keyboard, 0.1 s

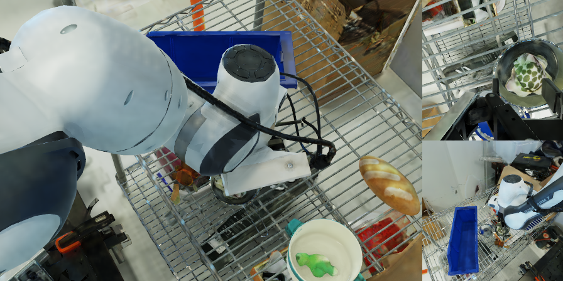R 60 877 445, 2 100 4, -96 3 -27, 53. Camera 931, 0 86 51, 100 0 0

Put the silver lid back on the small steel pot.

> d3 f1 w27 i3 e2 j1 z12
